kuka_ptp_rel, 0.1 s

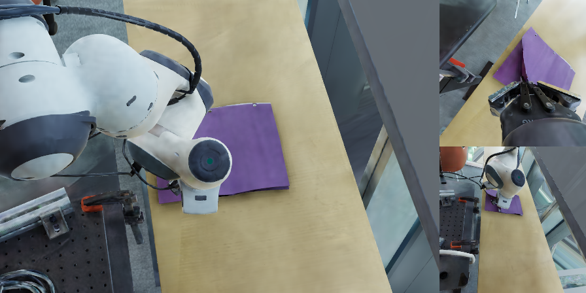R joints -2 44 20 -124 49 163 16, 476 217 70, -6 46 -88, 79 57 24, 2. Camera 437 -441 1258, 8 51 -86, 99 -16 0

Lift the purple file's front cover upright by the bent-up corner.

PTP_REL {A1 -0.06, A2 0.07, A3 0.05, A4 0.04, A5 -0.09, A6 0.04, A7 0.05}
GRIP(0.3)
